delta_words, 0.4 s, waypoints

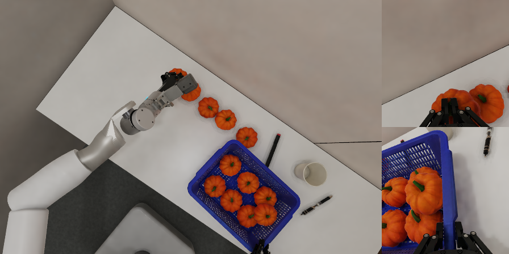R 257 920 -340, 34 59 73, 68 38 -63, 17. L -35 854 241, 42 61 67, 60 37 -71, 5. Camera 1012, 0 100 8, 100 0 0

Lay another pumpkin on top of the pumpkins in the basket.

R right 0 ccw 1 tipright 1 close 17 L right 20 up 20 near 30 tipaway 0 close 5
